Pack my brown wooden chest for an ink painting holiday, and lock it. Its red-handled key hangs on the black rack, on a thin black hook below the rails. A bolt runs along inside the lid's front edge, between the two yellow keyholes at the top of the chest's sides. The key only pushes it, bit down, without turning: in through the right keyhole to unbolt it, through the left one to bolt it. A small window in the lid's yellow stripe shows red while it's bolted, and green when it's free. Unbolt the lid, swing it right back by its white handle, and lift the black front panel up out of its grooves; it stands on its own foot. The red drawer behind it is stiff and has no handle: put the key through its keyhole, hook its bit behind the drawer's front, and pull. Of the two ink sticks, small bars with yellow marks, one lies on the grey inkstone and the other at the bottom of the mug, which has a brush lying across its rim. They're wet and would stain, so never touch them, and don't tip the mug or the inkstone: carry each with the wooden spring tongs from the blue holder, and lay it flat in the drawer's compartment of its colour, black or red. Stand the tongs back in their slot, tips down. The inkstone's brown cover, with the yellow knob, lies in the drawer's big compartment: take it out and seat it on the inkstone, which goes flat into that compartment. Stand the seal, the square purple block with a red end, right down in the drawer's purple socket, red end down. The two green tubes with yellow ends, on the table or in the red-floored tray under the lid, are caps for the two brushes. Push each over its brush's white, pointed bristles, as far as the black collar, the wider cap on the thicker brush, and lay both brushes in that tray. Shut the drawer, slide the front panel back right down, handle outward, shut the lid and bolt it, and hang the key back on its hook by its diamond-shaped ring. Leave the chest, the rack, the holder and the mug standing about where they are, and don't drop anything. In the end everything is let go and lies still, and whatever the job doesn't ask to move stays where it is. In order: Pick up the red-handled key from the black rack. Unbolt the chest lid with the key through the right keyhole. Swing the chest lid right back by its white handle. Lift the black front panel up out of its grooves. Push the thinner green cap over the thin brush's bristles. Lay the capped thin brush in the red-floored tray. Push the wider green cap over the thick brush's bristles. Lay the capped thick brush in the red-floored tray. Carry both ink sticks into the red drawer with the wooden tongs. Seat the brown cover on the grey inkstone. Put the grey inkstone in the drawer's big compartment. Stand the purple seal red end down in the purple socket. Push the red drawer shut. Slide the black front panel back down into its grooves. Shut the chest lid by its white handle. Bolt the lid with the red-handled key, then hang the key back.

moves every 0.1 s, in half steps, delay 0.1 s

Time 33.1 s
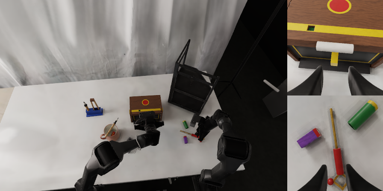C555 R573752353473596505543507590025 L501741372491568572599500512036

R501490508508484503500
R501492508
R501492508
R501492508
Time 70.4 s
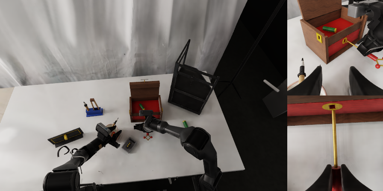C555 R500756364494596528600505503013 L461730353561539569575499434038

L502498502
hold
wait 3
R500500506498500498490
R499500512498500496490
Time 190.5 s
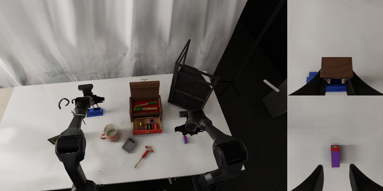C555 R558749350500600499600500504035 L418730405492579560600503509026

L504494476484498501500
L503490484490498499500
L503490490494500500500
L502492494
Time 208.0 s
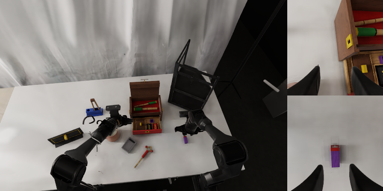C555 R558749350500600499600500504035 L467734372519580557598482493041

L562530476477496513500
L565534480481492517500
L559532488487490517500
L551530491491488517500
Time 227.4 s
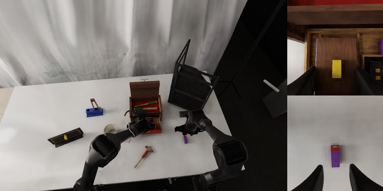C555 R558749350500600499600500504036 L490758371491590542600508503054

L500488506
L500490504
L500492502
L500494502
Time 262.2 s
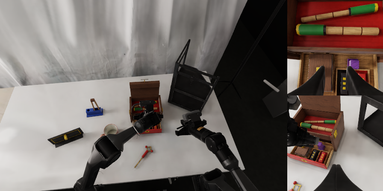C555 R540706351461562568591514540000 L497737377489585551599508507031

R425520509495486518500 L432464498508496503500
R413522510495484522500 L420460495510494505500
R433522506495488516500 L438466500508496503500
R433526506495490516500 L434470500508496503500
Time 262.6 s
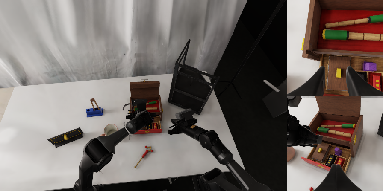C555 R528707353449558564585524546000 L487731376487583554599508510031

R426534505495492516500 L426472499508496503500
R416536505495494520500 L414470498510494505500
R438530504495496514500 L432476502510496503500
R446540503493500510500 L431482508510494503500
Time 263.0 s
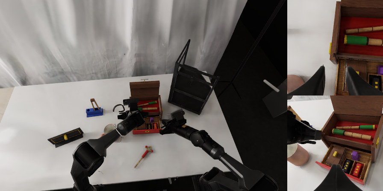C555 R517711354441554561581533549000 L476726376485581556599508514031

R444550500492504505500 L425486513510494505500
R436562498492506505500 L413486516512492505500
R452552497492506503500 L431488514510496505500
R464560494492510497500 L431490516510496505500
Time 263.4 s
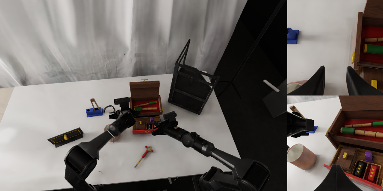C555 R507717354440553560580537547000 L464724378482578560598508518031

R470574492490512493500 L425492519510496505500
R471588488491516487500 L412494522512494505500
R481574489493512488500 L431494516510496505500
R491572489495512484500 L431496516510496507500
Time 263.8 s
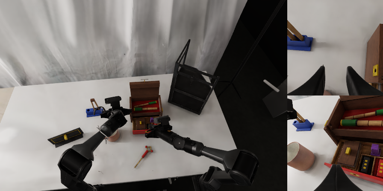C555 R502727353446556563584537539000 L452723381479575563597508522031

R497576488497514478500 L425498517510496507500
R499588486498516474500 L413498518510494507500
R501570486497512478500 L433498514508496505500
R501562490497510478500 L433498510508496505500
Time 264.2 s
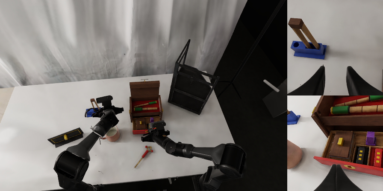C555 R501738352458562566591528531000 L441723383475571565596509526031

R499562492498510474500 L426502505508496507500
R499568492500510472500 L412502504508496507500
R499554490499508478500 L432502504506498506500
R496554494500506476500 L432502498506498504500
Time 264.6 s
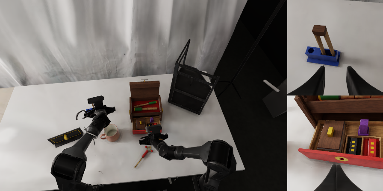C555 R502746351470567568595517525000 L428723384472569567595510529031

R490558497500508474500 L426504493506498506500
R488568499498508470500 L413508488506496506500
R492554497498506476500 L433506490504498506500
R498540506499502484500 L435508484
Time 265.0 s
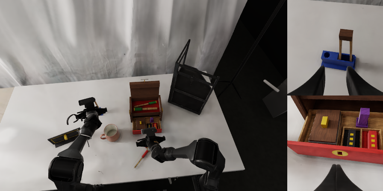C555 R500755352483570569598504520000 L416724383469566568594511532031

R501530514499500492500 L431510478502500504500
R501528520 L420512471502498504500
R501522516 L439510476
R497518508 L444512470
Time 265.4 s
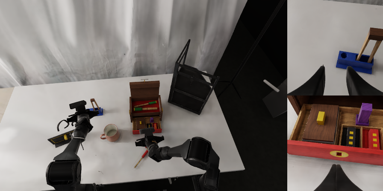C555 R500758355485571569598501519000 L405726380467565569593511534031

R496514498 L440516462500500504500
R496512496 L431522453
R498512496 L448518463
R498512496 L455520457498500500500
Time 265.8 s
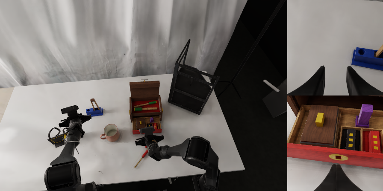C555 R500758355485571569598501520000 L395728374466564568593512535031

R498510496 L455522447496500498500
R500506498 L448528435
R500504498 L461524449496500500500
L471526446496502498500
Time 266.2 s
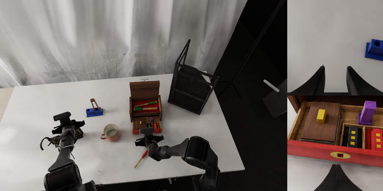C555 R499759355485571568598501521000 L387732365466566567592509537031

L476530436494500496500
L475534428494500494500
L480528441494502496500
L491526449496502494505
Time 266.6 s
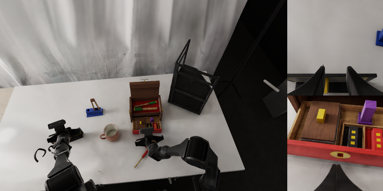C555 R499759355485571568598501521000 L383736355468569565592508538031

L499524454497502492505
L503522456499500492500
L504520462496500494500
L504516468
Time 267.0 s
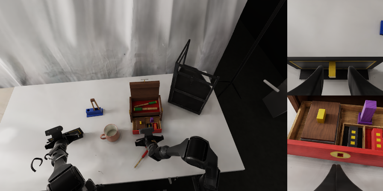C555 R499759355485571568598501521000 L382739349471570565592503538035

L504514472498500496500
L504514476
L503512478498502496500
L503512478
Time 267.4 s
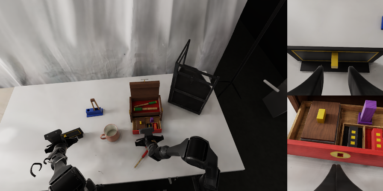C555 R499759355485571568598501521000 L382741346472571564592502539035

L503510478498502496500
L505510482
L505508488
L505506492
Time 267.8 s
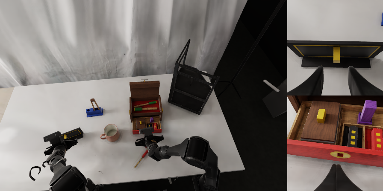C555 R499759355485571568598501521000 L382741344473572564593500538035

L504506494
L504506494
L504506494
L502504496
hold
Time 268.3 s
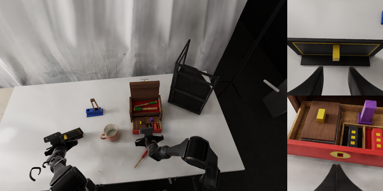C555 R499759355485571568598501521000 L383742343474572564592500538035

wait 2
R501500510502502498500
R503500520
R504498536
R501494550
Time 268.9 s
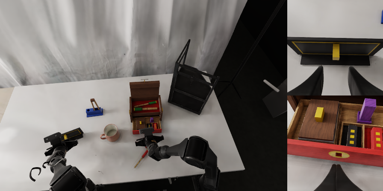C555 R500760357486572568598500520000 L383742343474572564593500538035

R496492558
R494492564
R495490570
R495488572
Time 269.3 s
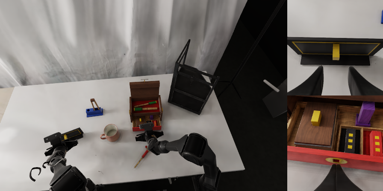C555 R500761365486572568598501519000 L383742343474572564593500538035

R495488572
R496490566
R497490550
R497490544
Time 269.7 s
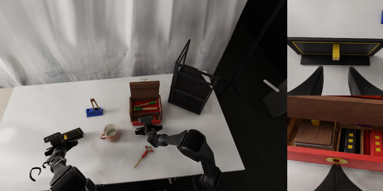C555 R500761373486572568598500520000 L383742343474572564593500538035

R497488542
R497488540
R498488536
R498488532
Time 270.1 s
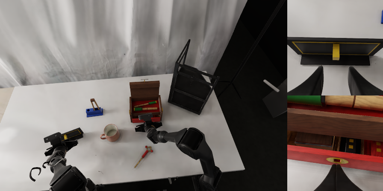C555 R499761378486572568598500521000 L383742343474572564593500538035

R498488532
R498488526
R498488526
R498488526
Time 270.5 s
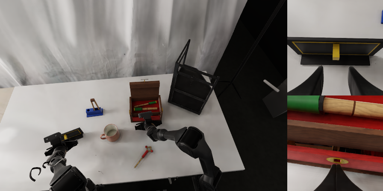C555 R499761380486572568598500521000 L383742343474572564593500538035

R498488524
R499488520
R499488516
R497488514
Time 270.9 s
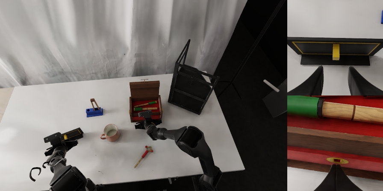C555 R499761382486572568598500521000 L383742343474572564593500538035

R497488512
R499490508
R500492506
R500494506
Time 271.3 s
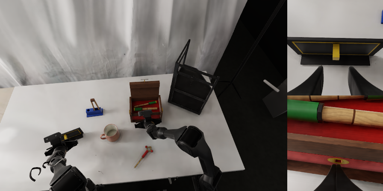C555 R499760382486572568598500520000 L383742343474572564593500538035

R500494504
R500494504
R500494504
R500494504
R500494504
R501480478 L497510510
R501466450504498502500 L493520520
R502466442 L493524522
R510462439501494508519 L491526521
R520456443501490514519 L488526523
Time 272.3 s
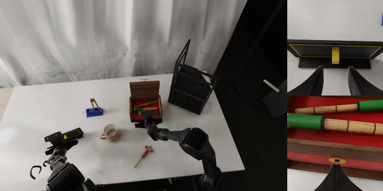C555 R499753379484569571598502520002 L382744345474571565592499538035

R525444448503488518513 L486528527
R517466459499488514500 L489520521498502504500
R514464463499486514517 L486522525
R516458463497482518516 L486528531
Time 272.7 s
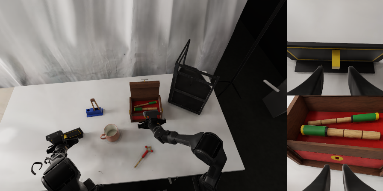C555 R503741375474563573596512525026 L381748348473572564592500539035

R519444459499480522508 L485532539
R512466465497484516500 L490522531
R512468463495482512508 L495510522
R519464461495480510508 L497502514
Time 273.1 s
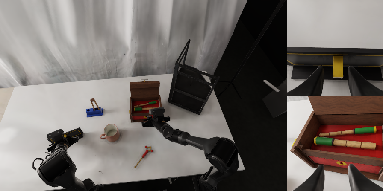C555 R505729373461557573592522532037 L379753352473572563592501538035

R525450460495478512500 L499500512
R518468463495482508500 L499500510
R527476458494482502507 L501502510
R537478452492482497507 L501502508
